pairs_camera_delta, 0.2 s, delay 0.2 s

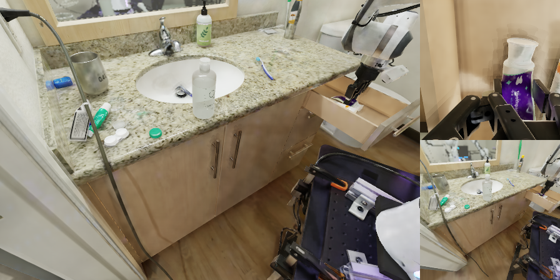R 617 -172 895, -3 71 71, -85 36 -39, 42. Camera 366, 3 -71 -71

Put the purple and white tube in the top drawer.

position x=+1 y=-7 z=-1 rotation rx=+0.0 ry=+0.1 rz=+0.5 grip=-39
